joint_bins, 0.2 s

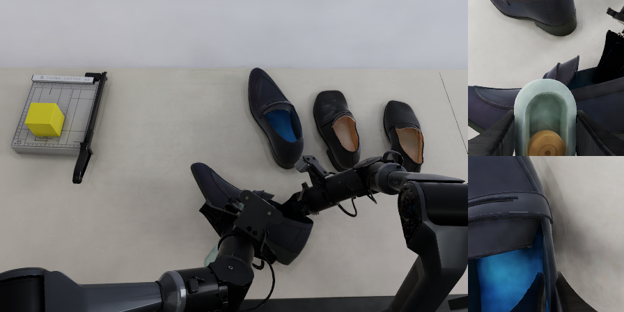R joints -1 115 -49 63 63 -79, 272 -146 48, -11 79 -60, 41 -51 -76, 6. L joints -75 101 -63 60 48 -74, 230 -53 156, 69 -20 -69, -54 -79 -31, 42. Camera -11 3 859, 47 -5 -88, -4 -100 4

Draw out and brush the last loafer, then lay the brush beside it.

128 128 128 128 128 128 0 121 135 123 134 133 122 0
